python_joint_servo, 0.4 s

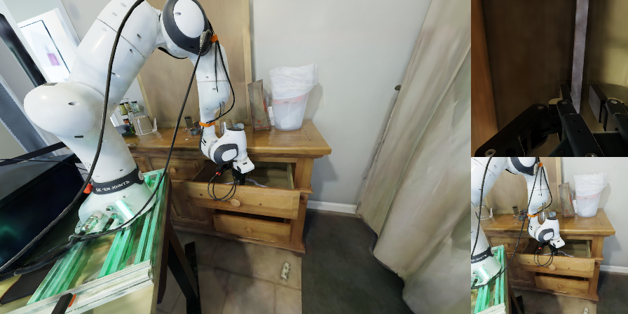R joints 11 46 0 -136 -7 184 52, 423 94 -225, 1 1 -100, 55 84 2, 25. Camera 247 -493 299, 24 86 -46, 94 -32 -10
arm.servo_j([0.189, 0.809, -0.006, -2.381, -0.123, 3.213, 0.904])
arm.gripper.move(0.025)

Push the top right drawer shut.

arm.servo_j([0.087, 0.547, 0.056, -2.538, -0.153, 3.122, 0.860])
